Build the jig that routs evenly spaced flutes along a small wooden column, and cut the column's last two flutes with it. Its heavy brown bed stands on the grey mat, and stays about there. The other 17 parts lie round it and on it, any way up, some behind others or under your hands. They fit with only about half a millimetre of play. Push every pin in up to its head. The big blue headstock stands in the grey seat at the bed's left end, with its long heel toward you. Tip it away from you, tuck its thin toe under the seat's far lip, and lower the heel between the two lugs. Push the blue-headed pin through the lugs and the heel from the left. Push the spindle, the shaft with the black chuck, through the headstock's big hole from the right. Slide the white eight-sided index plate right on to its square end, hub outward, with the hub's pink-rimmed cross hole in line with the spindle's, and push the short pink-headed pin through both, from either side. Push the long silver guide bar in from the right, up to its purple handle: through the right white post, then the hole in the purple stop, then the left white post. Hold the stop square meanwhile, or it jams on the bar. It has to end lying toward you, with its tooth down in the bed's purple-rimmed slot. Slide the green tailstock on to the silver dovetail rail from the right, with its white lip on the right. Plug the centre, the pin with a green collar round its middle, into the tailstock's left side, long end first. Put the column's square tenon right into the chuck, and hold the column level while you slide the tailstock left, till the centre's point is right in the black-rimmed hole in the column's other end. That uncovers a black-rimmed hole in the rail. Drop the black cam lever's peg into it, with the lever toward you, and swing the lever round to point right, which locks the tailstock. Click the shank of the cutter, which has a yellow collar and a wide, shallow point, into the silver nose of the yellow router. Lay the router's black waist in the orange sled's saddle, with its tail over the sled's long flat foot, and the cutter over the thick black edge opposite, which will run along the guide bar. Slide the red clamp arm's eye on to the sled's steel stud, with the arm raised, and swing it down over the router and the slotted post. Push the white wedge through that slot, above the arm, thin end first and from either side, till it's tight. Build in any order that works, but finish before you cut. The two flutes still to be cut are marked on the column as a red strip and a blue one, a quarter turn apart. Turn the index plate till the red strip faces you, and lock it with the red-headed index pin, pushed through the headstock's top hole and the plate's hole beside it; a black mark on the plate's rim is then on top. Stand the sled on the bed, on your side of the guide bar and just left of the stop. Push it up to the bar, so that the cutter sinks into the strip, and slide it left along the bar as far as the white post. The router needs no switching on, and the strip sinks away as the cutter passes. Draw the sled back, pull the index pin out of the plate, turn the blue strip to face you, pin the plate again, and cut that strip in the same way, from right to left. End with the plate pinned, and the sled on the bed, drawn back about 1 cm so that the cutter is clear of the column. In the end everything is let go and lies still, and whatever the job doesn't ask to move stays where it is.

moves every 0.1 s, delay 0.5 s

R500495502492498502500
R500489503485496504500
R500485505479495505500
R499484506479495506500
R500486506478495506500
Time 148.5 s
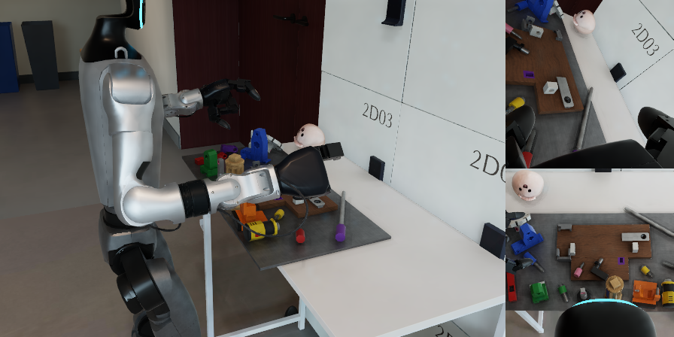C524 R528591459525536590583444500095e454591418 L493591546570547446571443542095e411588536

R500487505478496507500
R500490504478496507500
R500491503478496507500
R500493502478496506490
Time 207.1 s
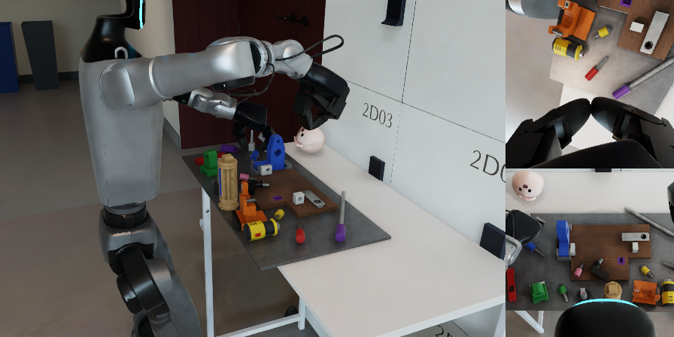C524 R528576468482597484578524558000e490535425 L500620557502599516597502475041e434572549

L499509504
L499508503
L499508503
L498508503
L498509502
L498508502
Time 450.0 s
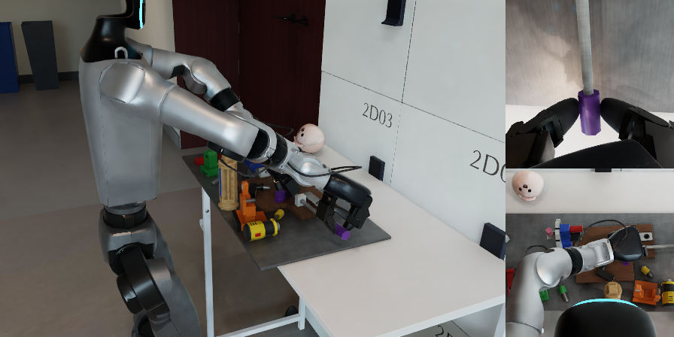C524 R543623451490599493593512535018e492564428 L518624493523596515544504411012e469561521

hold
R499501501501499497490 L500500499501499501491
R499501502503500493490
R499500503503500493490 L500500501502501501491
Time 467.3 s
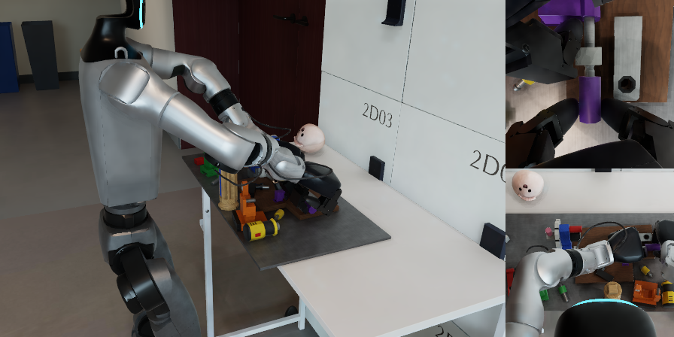C524 R532624475488597520592503540017e490570431 L518624493526595516545503411012e469561521

R497501504
R497501504
R497501504
R497501504
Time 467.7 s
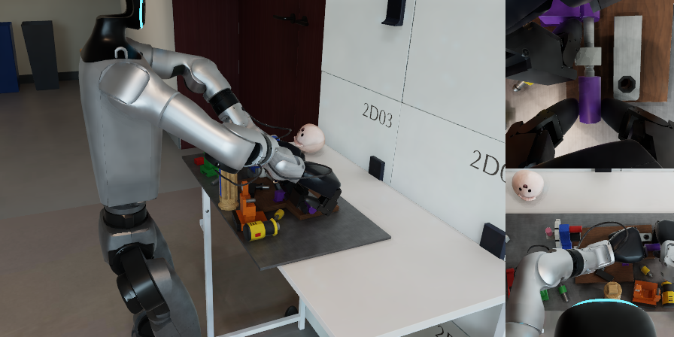C524 R532624475488597520592503539017e490570432 L518624493525595517545504411012e469561521

R497501504
R497501503
R497501503
R497501503
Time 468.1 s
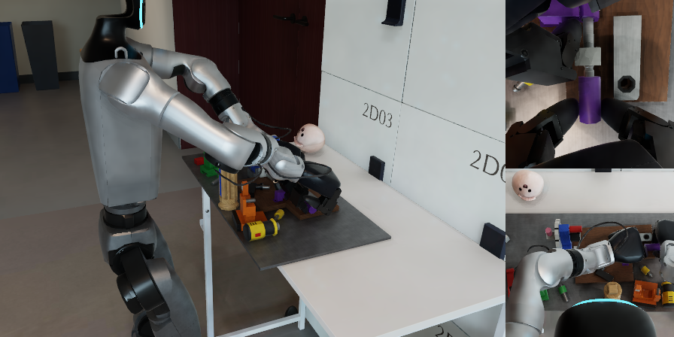C524 R532624475489597519592503539017e490570432 L518624493526595517545504411012e469561521

R497501503
R497501503
R497501503
R497501503
R497501504
R497501503
R498502500
R499502498503499502490
R500502498503499502490
R499503498 L500500500501500501491
R499503497
R498503498 L499501499502499501491
R497503499
R497503500 L499500500500498501491
R497503500
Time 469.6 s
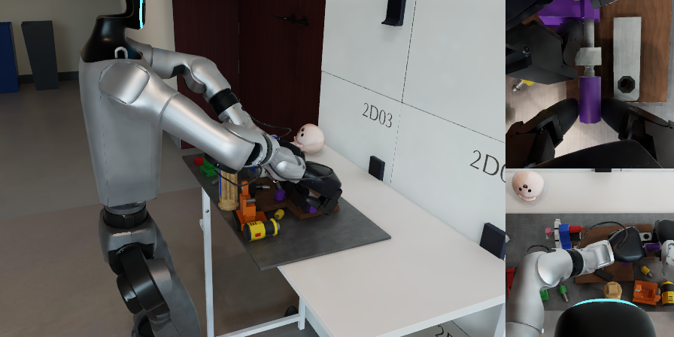C524 R532624475488597522592502540017e490570431 L518624493526595517545503411012e469561521

R497503500 L499500500499502500491
R497503501 L499500500499504500491
R496503502 L500500500499503500491
R496502503 L500500500500501500491
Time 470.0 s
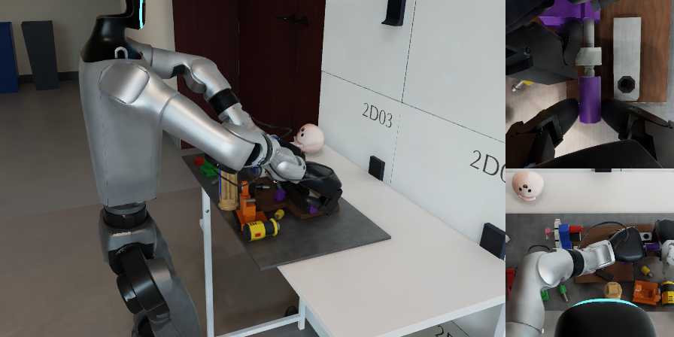C524 R532624475488597522592502540017e490570431 L519624493526595518546505411012e469561521

R496502503
R496502503
R497502502
R497502502
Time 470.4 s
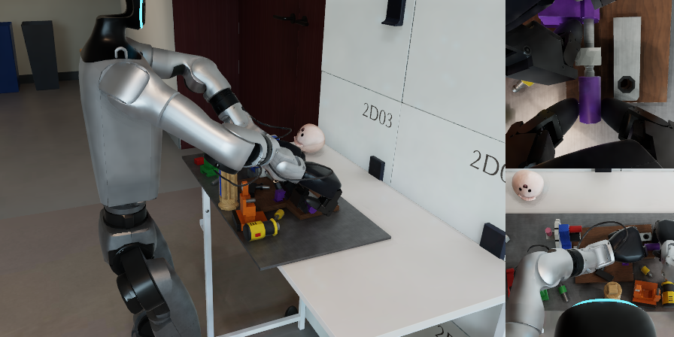C524 R532624475488597522592503540017e490570431 L518624493525595517545504411012e469561521

R497502503
R497502502
R497502502
R497502502
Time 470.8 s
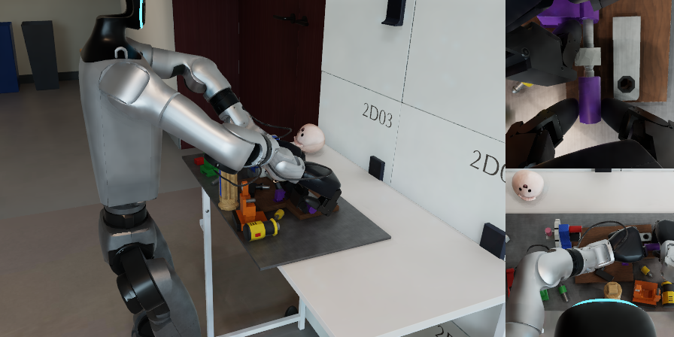C524 R532624475488597521592502539017e490570432 L518624493525595517545504411012e469561521

R497502502
R497502502
R497502502
R497502502
R497502502
R498502500
R499502497
R500502496
R500503496
R500504495
R500504495
R500504495
R500504495
R500504495
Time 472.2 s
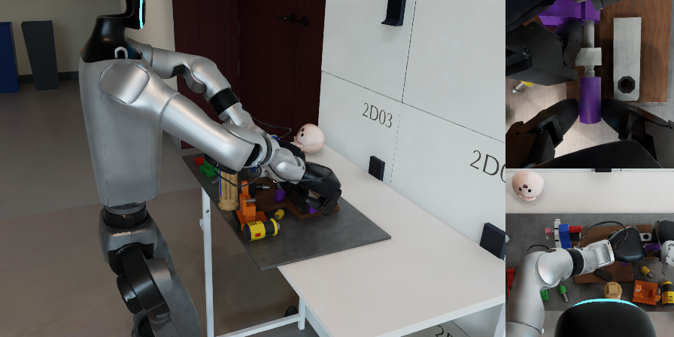C524 R532624475488597522592502540017e490570431 L518624493525595517545504411012e469561521

R500504495
R499504495
R499504495
R499503495
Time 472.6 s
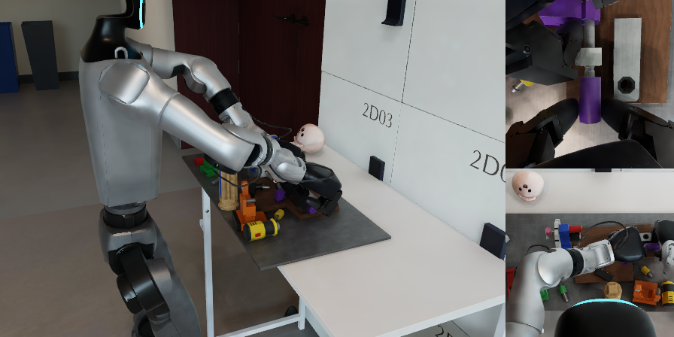C524 R532624475487596523591502541017e490570431 L518624493525595517545504411012e469561521

R499503495
R499503496
R499503496
R500502496
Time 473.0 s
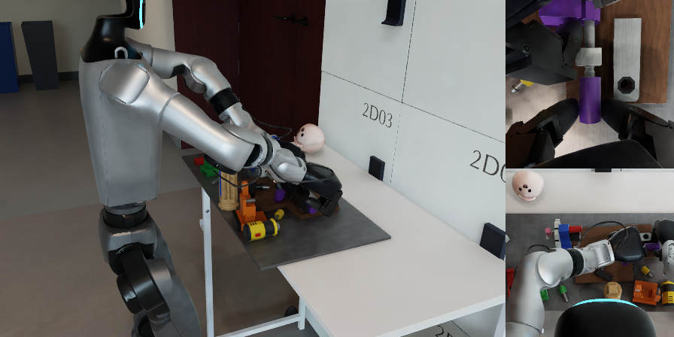C524 R532624475487596523591502541017e490570431 L519624493525595517545504411012e469561521

R500502496
R501501496
R501501496
R501501497
R501501497
R501501497
R500501497
R501501497
R500500498
R500500498
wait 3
R501500500 L499501500500499500491
R500500500
R500500501
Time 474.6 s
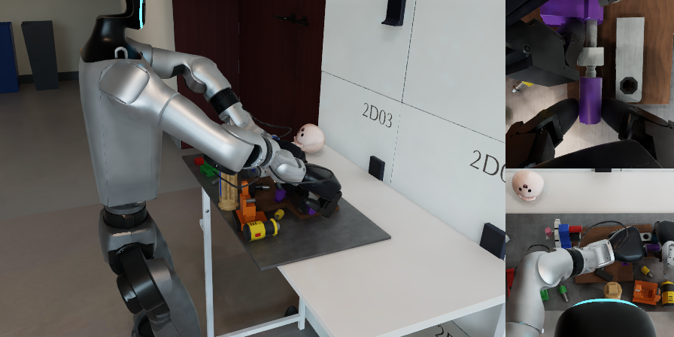C524 R531625475487596523591503541017e490570431 L519624493526595517545504411012e469561521

R499499502 L499501500501500501491
R500499502 L499501500500501501491
R499499503 L499501500500502500491
R499499503 L499501500499501500491
R499499503 L499501500498500500491
R499499504 L499501500499499500491
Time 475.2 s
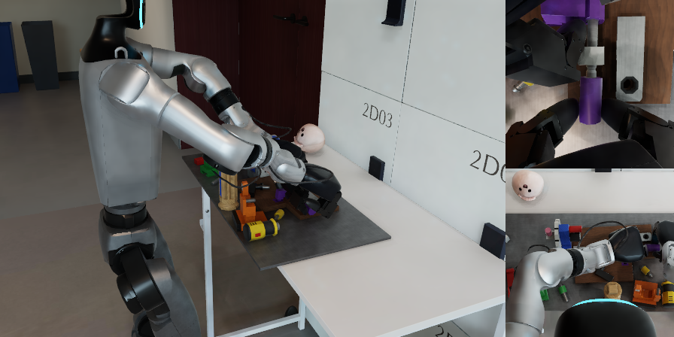C524 R531625475487597523591503541017e490570431 L519624493526595517545503411012e469561521

R500499504 L499501500500498500491
R499499504 L499501500501500500491
R499499504 L499501500500502501491
R499498504 L499501500500501501491
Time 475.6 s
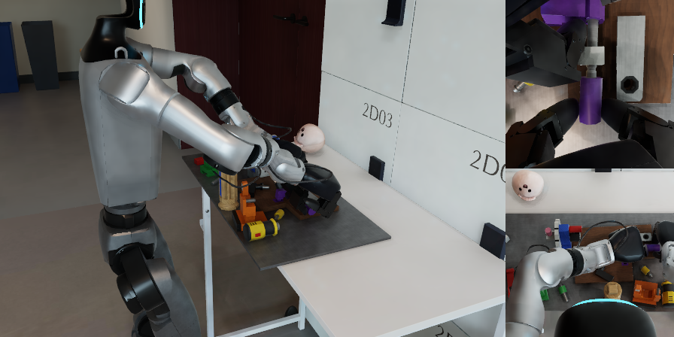C524 R531625475487597522591503540017e490571431 L519624493526595516545503411012e469561521

R499499504
R499499504
R500498504
R500499503
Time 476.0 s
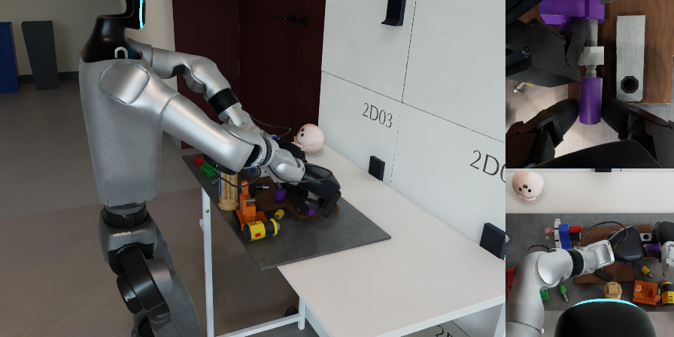C524 R531625475487597522592503540017e490571431 L519624493527595516545503411012e469561521

R500499503
R500499503
R500499503
R500499503
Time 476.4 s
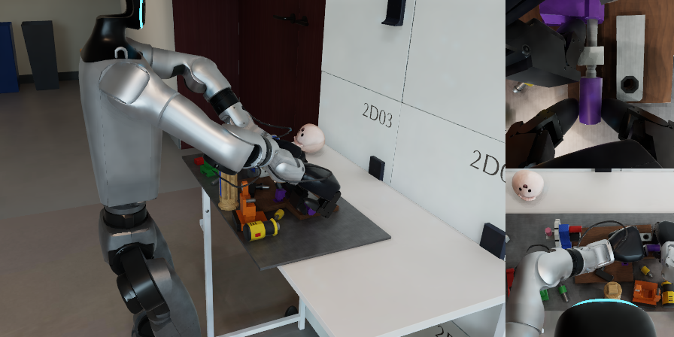C524 R531625475487597522592503540017e490571431 L519624493526595516544503410012e469561521

R500499502
R500499502
R500499502
R500499502
R500499502
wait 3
R501499499
R502500497
R502500497
R503500497
R503500497
R503500496
R502500496
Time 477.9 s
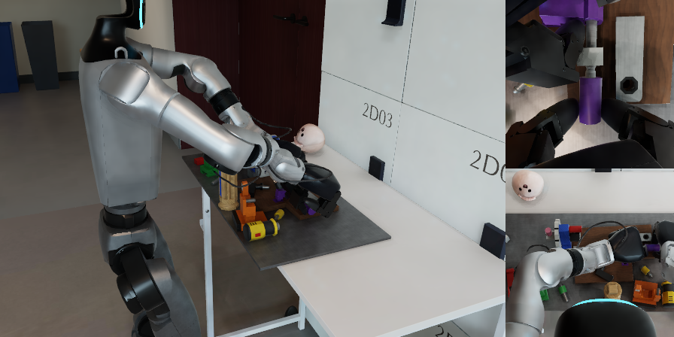C524 R531625475487597522592503540017e490571431 L519624493526595516544503410012e469561521

R502500497
R502500497
R502500496
R502500496
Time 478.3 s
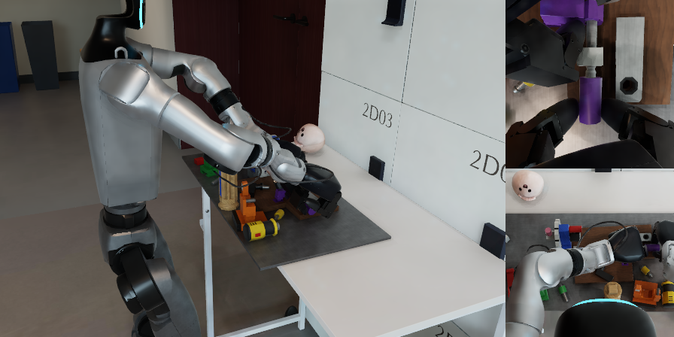C524 R531625475486596523591504541017e490570431 L519624493526595516544503410012e469561521

R502500497
R502500497
R502500497
R502500497
R502500497
R502500497
R502500497
R502500497
R501500498
R501500498
R501500498
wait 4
R499500500
R499500501
R499500501
R498500504 L500500500500499500491
R497501505 L501500500500498500491
R497501506 L501500500502499500491
R496500507 L500500500503500501491
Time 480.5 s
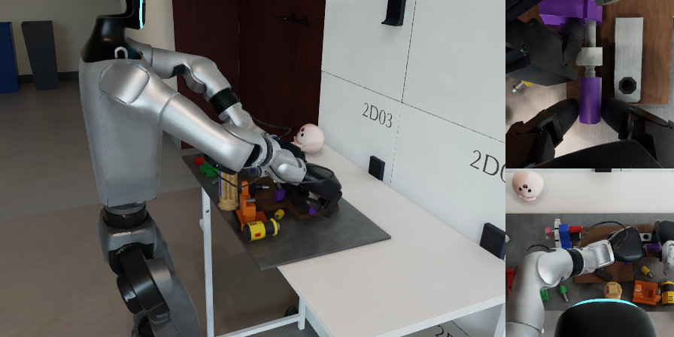C524 R532625475487597522591503540017e490570431 L519624493526595516544503410012e469561521

R496501508 L500500501501502500491
R495501509 L500500500499503499491
R494501510 L500500500497501499491
R494500511502498501490 L500500501496498499491
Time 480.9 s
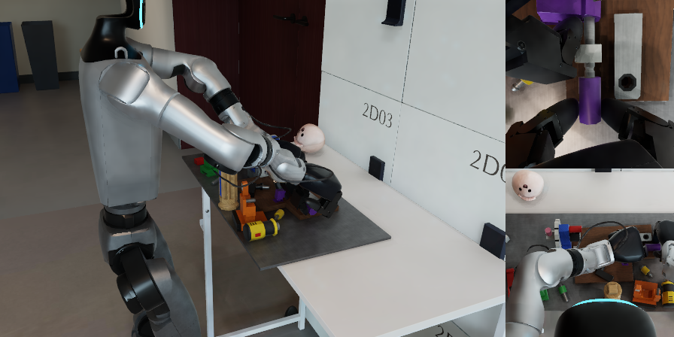C524 R532625475487597522592503539017e490570431 L519624493526595516545503411012e469561521

R493501511502498501490 L501500501498497500491
R493501511503497502490 L501500500501496500491
R493501512503497502490 L501500500501498501491
R493501512503497502490 L501500501501500500491
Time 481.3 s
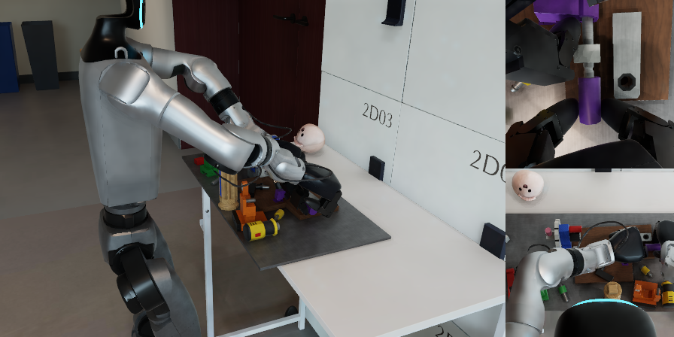C524 R532625475488597521592503538017e490571432 L519624493526595517543504410012e469561521

R493501512503497502490
R493501512503496502490
R493501511503496502490
R493501511503496502490
